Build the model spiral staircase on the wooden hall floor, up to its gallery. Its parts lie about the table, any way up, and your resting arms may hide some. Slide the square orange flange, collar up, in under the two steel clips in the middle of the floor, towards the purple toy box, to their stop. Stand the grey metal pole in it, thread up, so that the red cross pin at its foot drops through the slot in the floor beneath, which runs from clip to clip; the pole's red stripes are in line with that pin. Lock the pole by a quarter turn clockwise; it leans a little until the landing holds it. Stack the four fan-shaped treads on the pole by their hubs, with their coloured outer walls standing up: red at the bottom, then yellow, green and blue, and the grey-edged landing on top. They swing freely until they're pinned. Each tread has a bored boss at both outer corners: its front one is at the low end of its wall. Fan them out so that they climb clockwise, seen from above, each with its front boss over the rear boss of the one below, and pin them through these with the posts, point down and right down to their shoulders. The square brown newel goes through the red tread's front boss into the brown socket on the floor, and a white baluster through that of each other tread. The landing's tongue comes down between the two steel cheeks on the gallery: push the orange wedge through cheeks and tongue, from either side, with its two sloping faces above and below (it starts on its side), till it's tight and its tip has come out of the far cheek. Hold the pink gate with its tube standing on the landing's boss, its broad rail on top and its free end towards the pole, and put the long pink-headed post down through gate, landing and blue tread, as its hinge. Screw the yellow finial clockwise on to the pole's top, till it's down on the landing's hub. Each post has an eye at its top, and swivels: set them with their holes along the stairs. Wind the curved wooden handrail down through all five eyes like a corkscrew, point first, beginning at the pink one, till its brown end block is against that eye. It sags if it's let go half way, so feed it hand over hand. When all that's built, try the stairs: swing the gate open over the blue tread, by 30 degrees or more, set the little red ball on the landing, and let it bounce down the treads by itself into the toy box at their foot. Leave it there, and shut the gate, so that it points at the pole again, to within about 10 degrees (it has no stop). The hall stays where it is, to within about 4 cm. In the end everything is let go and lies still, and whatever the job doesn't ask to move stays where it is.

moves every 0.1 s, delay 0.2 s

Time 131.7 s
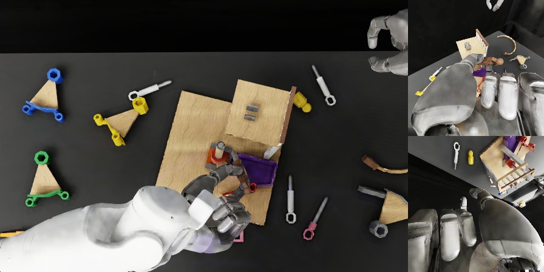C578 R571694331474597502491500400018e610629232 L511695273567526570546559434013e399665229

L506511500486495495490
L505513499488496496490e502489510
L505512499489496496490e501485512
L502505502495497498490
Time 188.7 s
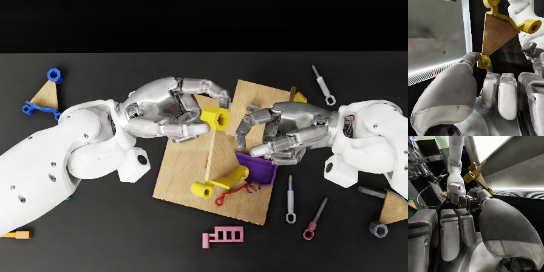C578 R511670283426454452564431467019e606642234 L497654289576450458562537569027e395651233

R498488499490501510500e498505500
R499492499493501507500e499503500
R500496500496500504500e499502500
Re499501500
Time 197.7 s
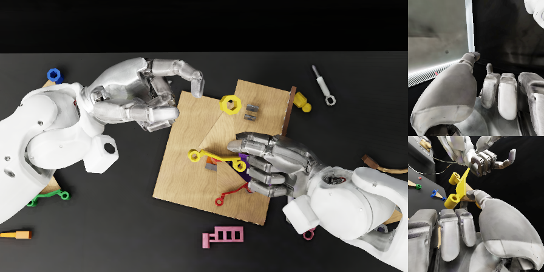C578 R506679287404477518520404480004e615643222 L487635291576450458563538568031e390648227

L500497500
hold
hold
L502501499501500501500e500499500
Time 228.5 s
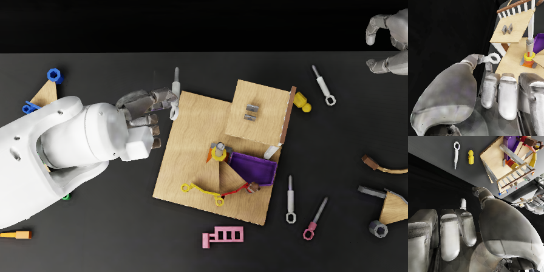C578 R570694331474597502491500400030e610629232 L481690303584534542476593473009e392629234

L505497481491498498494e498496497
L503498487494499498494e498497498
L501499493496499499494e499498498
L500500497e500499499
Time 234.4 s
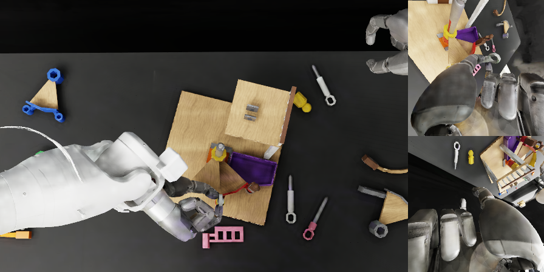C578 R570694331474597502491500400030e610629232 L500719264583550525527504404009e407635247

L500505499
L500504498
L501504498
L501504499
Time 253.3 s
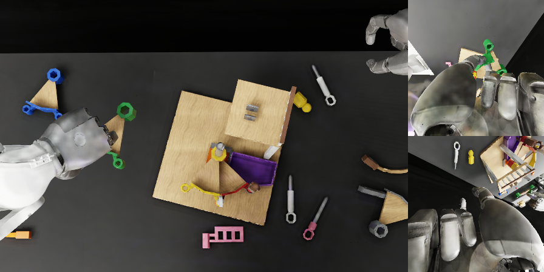C578 R570694331474597502491500400030e610629232 L453701290496598521574489567002e383623217

L547475487501531506500e524476529
L533483487501523505500e520482521
L518491491500514503500e512489511
L506497497500505502500e505496505
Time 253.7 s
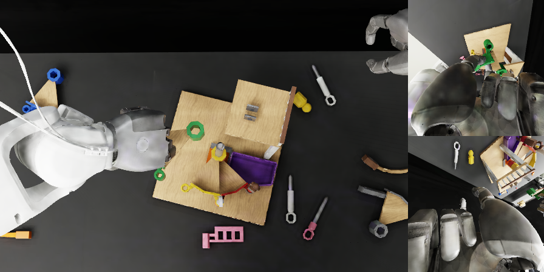C578 R570694331474597502491500400030e610629232 L474689285499597524597495526002e391614230

hold
hold
hold
hold
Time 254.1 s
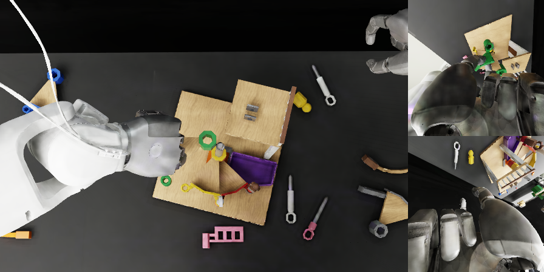C578 R570694331474597502491500400030e610629232 L476689284499597524598496521002e395612233

L506506500e505500506
L518518501e515501517
L520521500e517502519
L510511498e509501509
L502502500
hold
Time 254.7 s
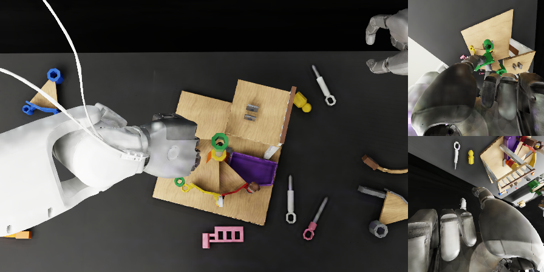C578 R570694331474597502491500400030e610629232 L482695284498597524598497521002e399612238

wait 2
L501501500
L501503500
L500504500499499500500
L500504500
L500504500
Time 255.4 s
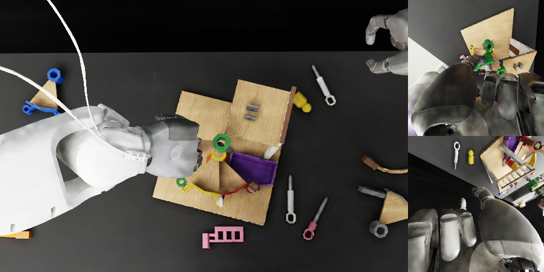C578 R570694331474597502491500400030e610629232 L482696285498597523598496521002e400612238

L500504500e505494503
L500503500e506493503
L501502501500499501500
L501504500
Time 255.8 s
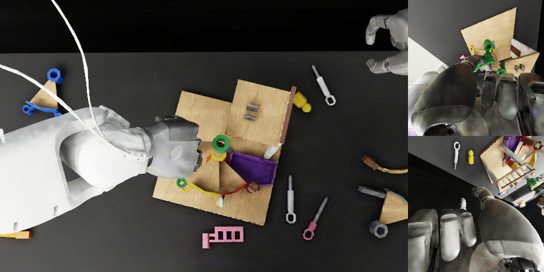C578 R570694331474597502491500400030e610629232 L482697285498597523597497522002e401612239

L500503500
L500503500
L500503500499500501500
L500504500
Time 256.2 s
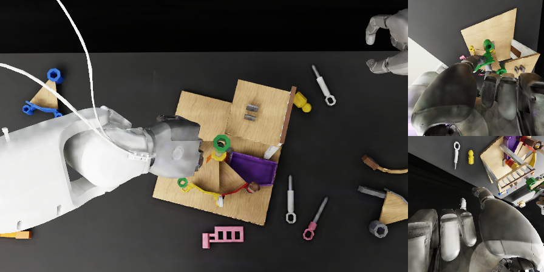C578 R570694331474597502491500400030e610629232 L483699285497597522597498523002e402611240

L499504500499500501500
L499504500e506494503
L500504500500500502500e507494504
L501502501
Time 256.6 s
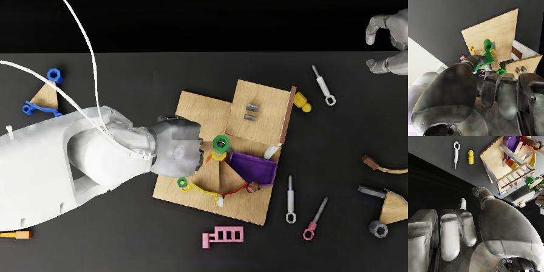C578 R570694331474597502491500400030e610629232 L482700284496598521597499523002e403611241

L500503500499500501500
L499504500
L500504500500500502500
L500504500
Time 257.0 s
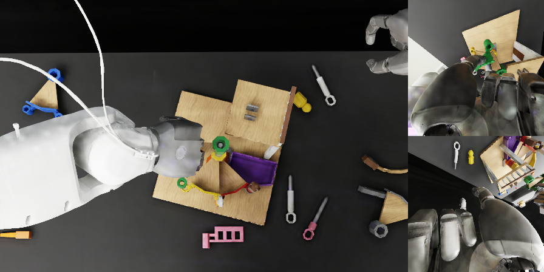C578 R570694331474597502491500400030e610629232 L482702285494598521597502523002e405610242

L499504500499500501500
L499504500499500502500e506496503
L500503499e506495503
hold
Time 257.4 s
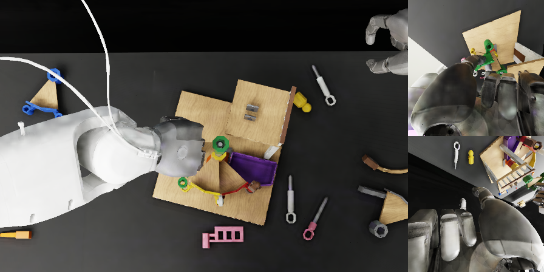C578 R570694331474597502491500400030e610629232 L482703285491598520597504523002e406610243

hold
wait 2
L500504500
L500508501
L499509500
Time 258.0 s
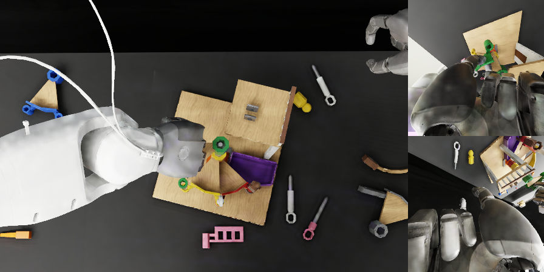C578 R570694331474597502491500400030e610629232 L483704285491598520597504523002e407610244

L499509500
L500509500
L500506500
L500507500
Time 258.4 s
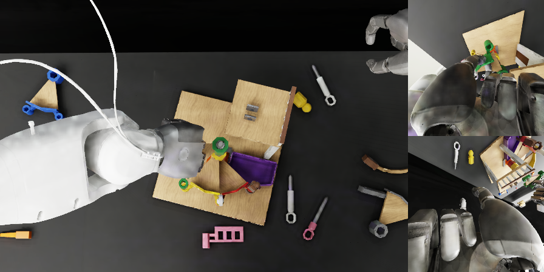C578 R570694331474597502491500400030e610629232 L482708285491598520597504523002e408611245

L500509500
L500509500
L500509500
L499510500
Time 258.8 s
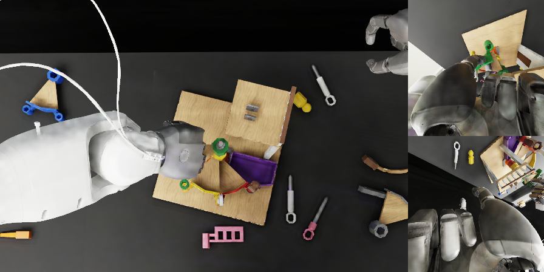C578 R570694331474597502491500400030e610629232 L482711285491598520597504523002e409613246

L499509500
L500508500
L500507501
L500507501
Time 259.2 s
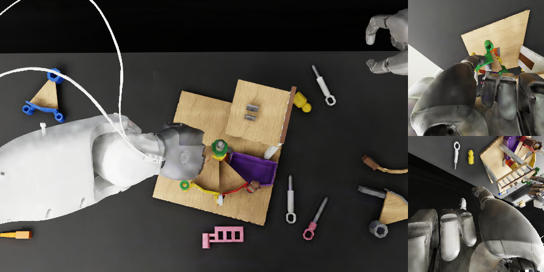C578 R570694331474597502491500400030e610629232 L482715285491598520597504523002e410615247

L500506500
L500505500
L500505500
L500505500
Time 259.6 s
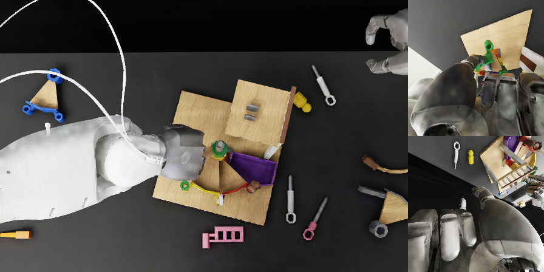C578 R570694331474597502491500400030e610629232 L482717285491598520597504523002e411616248

L500503500
L500502500501500499500
L499503501
L499504500
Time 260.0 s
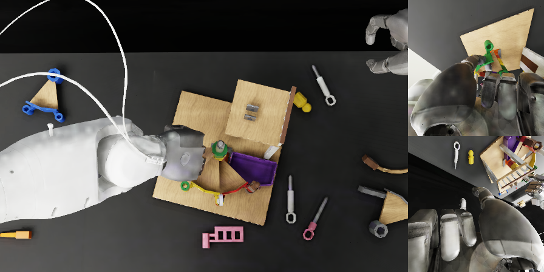C578 R570694331474597502491500400030e610629232 L482719285492598520597504523002e411617248

L500504500
L500504501500500499500
L500503501
L500503500501500499500
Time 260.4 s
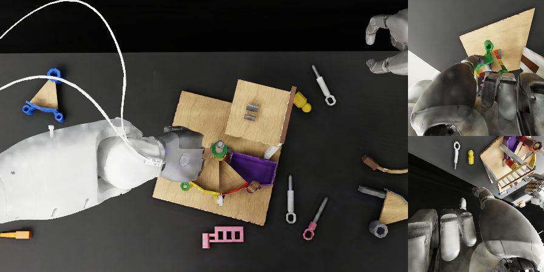C578 R570694331474597502491500400030e610629232 L482720285493598520597503523002e411618249

L500504500
L500504500
L500503500500500499500
hold
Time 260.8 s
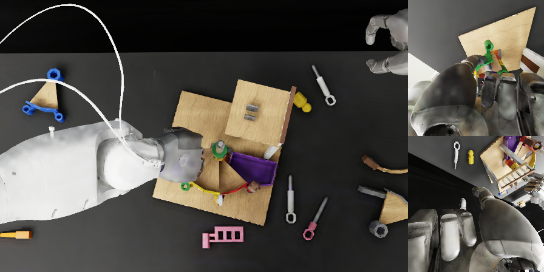C578 R570694331474597502491500400030e610629232 L482722285493598521597502523002e411619249

hold
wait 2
L500500500500500500514
L500500500500500500507
L500499500500500500512
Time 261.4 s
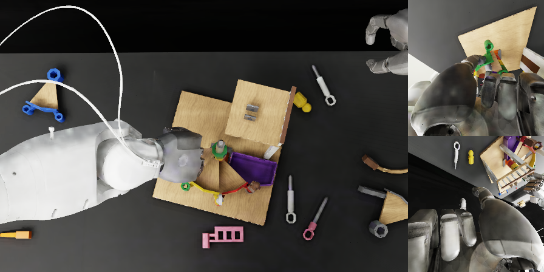C578 R570694331474597502491500400030e610629232 L482722285494598521597501523006e411620249

L500498500500500500511
L500498500500500500508
L500498499
L500490497
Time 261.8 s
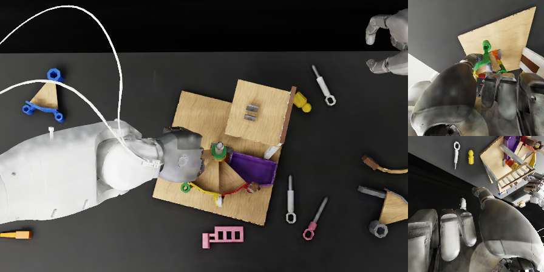C578 R570694331474597502491500400030e610629232 L482722285494598521597501523016e410619248

L501481496
L502469495
L502461493
L502466496
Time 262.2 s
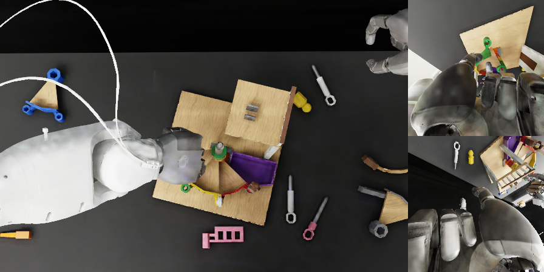C578 R570694331474597502491500400030e610629232 L483714283494598521597501523018e408615246

L501474498
L500487499
L500497500
hold
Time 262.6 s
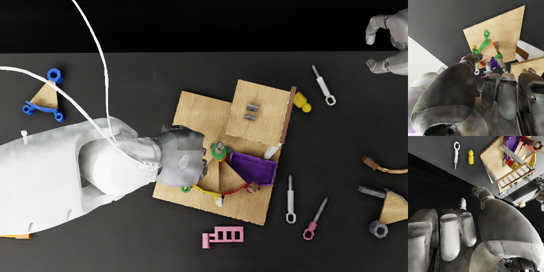C578 R570694331474597502491500400030e610629232 L483703282494598521597501523018e405610242

hold
R499501498501497499500e501499499
R496504494505490495500e501496499
R492509487509481492500e502492497
R489515476510472490500e503490496
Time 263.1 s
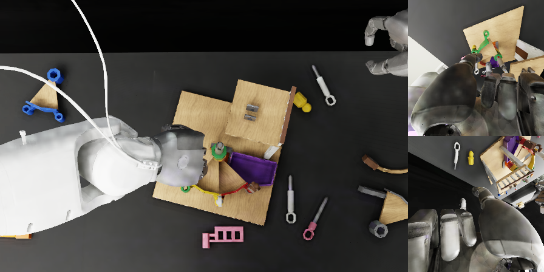C578 R570696329477597504498503400030e610628232 L483703282494598521597501523018e405609242

R489520464509465488500e504488495
R492524453507461488500e504488495
R496525446504461490500e504488494
R501523445500465492500e503490495
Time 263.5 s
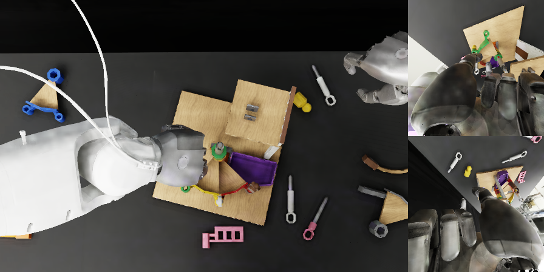C578 R565705313491599509550512414030e611624230 L483703281494598521597501523018e405609242

R505518454499472493500e503492495
R505510472499483496500e502495497
R502503490500494499500e501498499
hold
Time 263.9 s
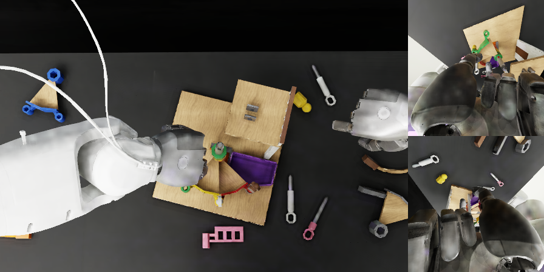C578 R566713294498600505581505442030e612620228 L483703281494598521597501523018e405609242

hold
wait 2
R494511495500496498500e495503507
R477539480499484495500e483510523
R457566459497472495500e468521537
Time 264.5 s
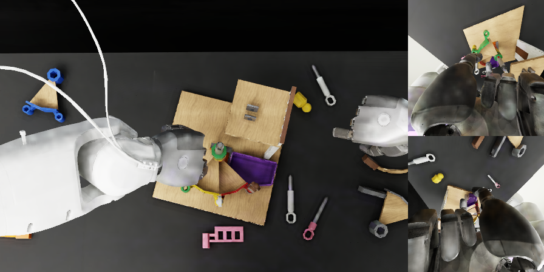C578 R566715293499600506583504445030e610622231 L483703281494598521597501523018e405609242

R447574441496466497500e459530539
R450563435495467501500e460531532
R466538452495478502500e472522519
R486514481498492501500e489509507
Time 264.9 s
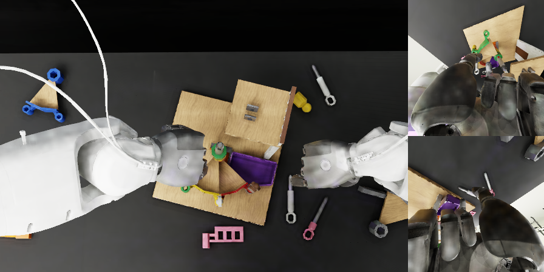C578 R546743270501600502599499488030e599629242 L483703281494598521597501523018e405609242

R497502497
hold
hold
hold
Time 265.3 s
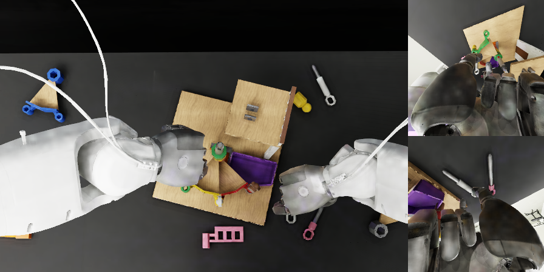C578 R543747265500600500600500495030e594634246 L483703281494598521597501523018e405609242

hold
R500502501
R501504501
R500504500
R499502500e487494508
R500502500500500500496e485492510
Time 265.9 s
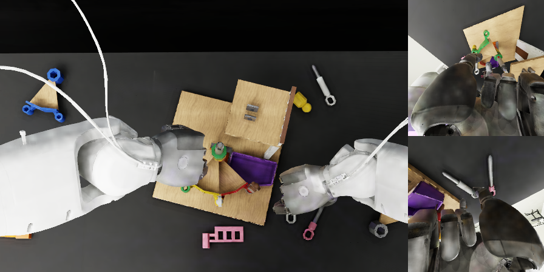C578 R543748266500600500600500495030e592634247 L483703281494598521597501523018e405609242

R499502502
R500503501
R499503501
R499504501
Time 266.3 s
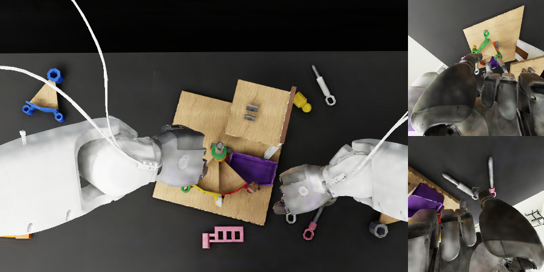C578 R543749266500600500600500495029e589633249 L483703281494598521597501523018e405609242

R500502500
R500502499501501500493e493497504
R500503500501501500493e492498504
R498503501
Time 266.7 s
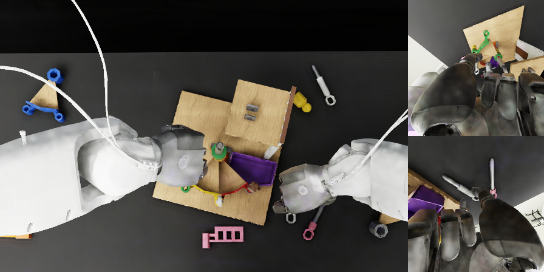C578 R544751266501600501600499494023e588634249 L483703281494598521597501523018e405609242

R500504501
R500503500
R499503500
R499504500
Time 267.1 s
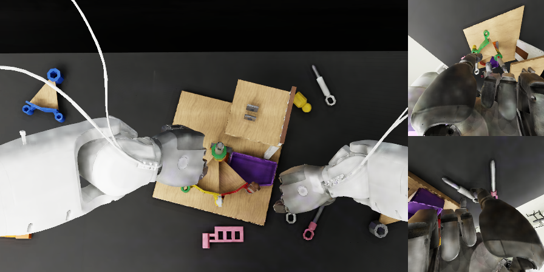C578 R544752266501600501600500494021e587634250 L483703281494598521597501523018e405609242

R499504500
R499502500
R499502500
R499503500
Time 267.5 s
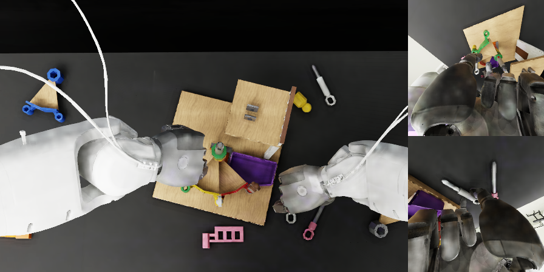C578 R544753266501600501600499495021e586636250 L483703281494598521597501523018e405609242

R499502499
R500502500
R500502500
R499502499
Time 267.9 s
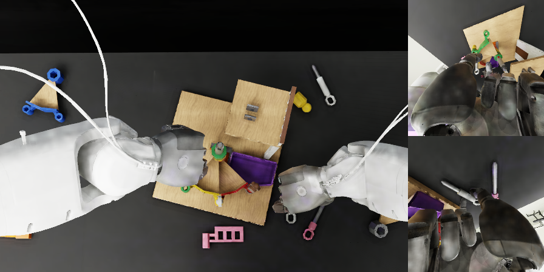C578 R544754267501600501600500494021e586636250 L483703281494598521597501523018e405609242

hold
R500500500
hold
R500499500
R500498500
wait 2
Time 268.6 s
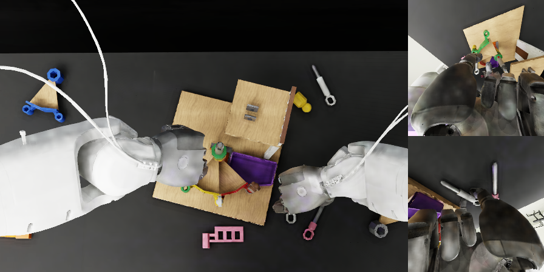C578 R544754266500600501600500494020e586636250 L483703281494598521597501523018e405609242

hold
R501500500500500500481
R500500500500500500481
R500500500500500500493
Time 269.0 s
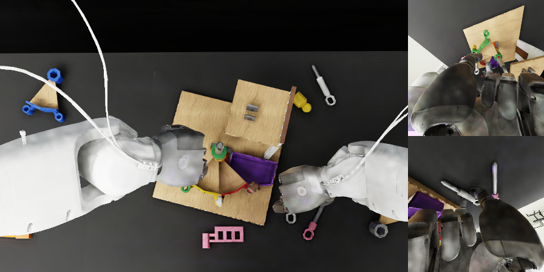C578 R544754266500600501600500494010e586636250 L483703281494598521597501523018e405609242

R500500500500500500493
R500500500500500500493
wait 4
R500494500
R500487500
R500470500
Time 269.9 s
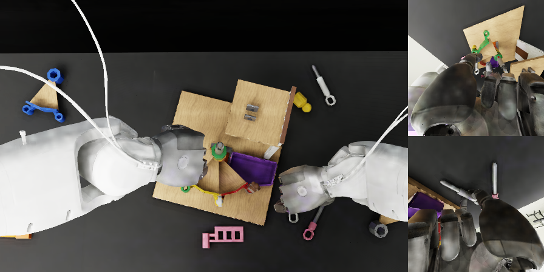C578 R544753266500600501600500494010e587634249 L483703281494598521597501523018e405609242

R500455500
R501460503
R501470503
R500484501e499485499
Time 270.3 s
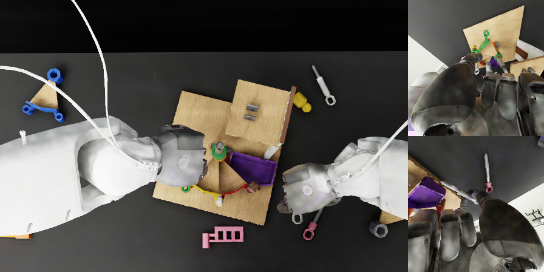C578 R544738266500600501600500495010e590624248 L483703281494598521597501523018e405609242

R500496501e496494502
hold
hold
hold
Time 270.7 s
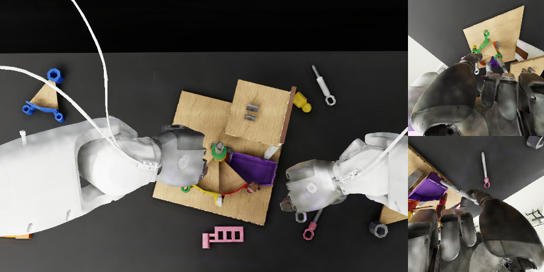C578 R544734266500600501600500494010e591618247 L483703281494598521597501523018e405609242

R499492500
R500484500
R501480501
R500479501
R500488501e497487499
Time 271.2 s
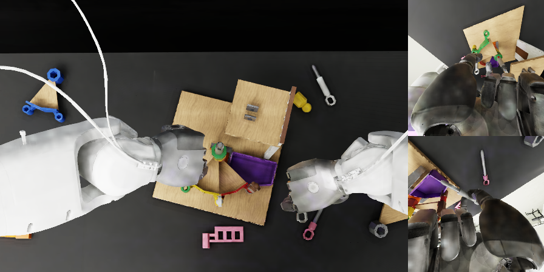C578 R544729266500600501600500494010e592615246 L483703281494598521597501523018e405609242

R501497501e495494502
hold
hold
hold
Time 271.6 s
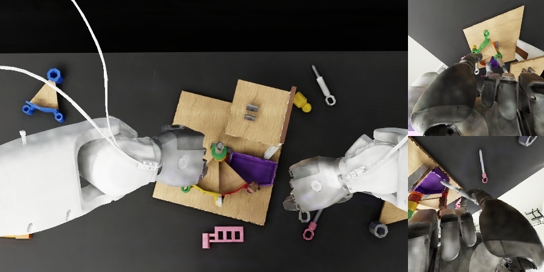C578 R544726266500600501600500494010e592611245 L483703281494598521597501523018e405609242

R496499498499502502493e502501499
R485495494497507508493e508505496
R472489491494514515493e516510492
R464481491490521520493e523514487
R461472495488526524493e528517482
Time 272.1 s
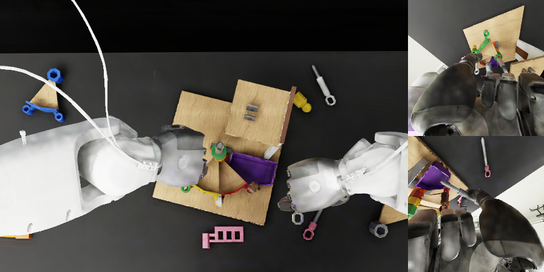C578 R537723264488599497598511483010e596614243 L483703281494598521597501523018e405609242

R464463503487530527493e531518477
R472456511486533529493e532519472
R484452519486535529493e531518468
R498452525486534527493e529516465
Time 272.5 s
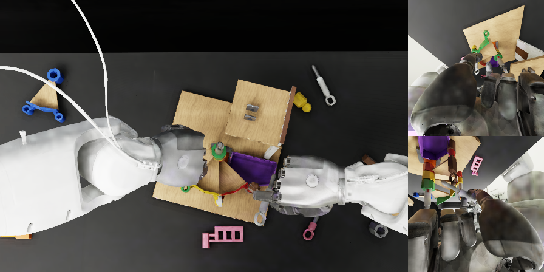C578 R521707266446584494568539438010e607620234 L483703281494598521597501523018e405609242

R510455528486532525493e526514464
R520460527487530523493e522511464
R526467523489527519493e518507466
R527475518490522515493e513505471
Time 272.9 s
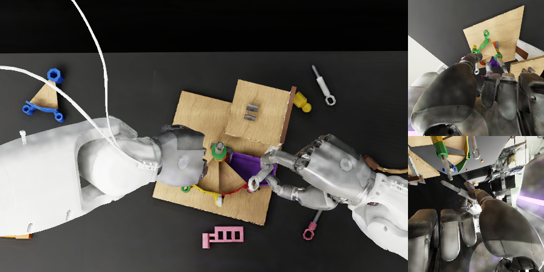C578 R523686277419557513512539409010e618626220 L483703281494598521597501523018e405609242

R522483513493516511493e509503478
R513491507497509506493e505502488
R505497502499503502493e502500495
hold
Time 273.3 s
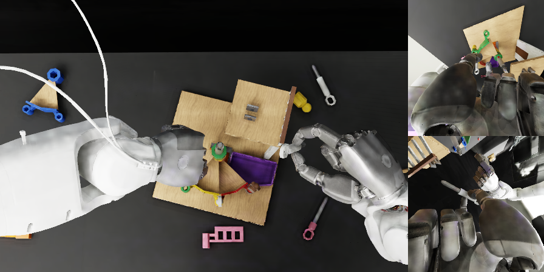C578 R532678283415545529483529406010e623628210 L483703281494598521597501523018e405609242

hold
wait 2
L507497496498498495500e496505499
L525487486492494484500e485518494
L539472479486490472500e475531488
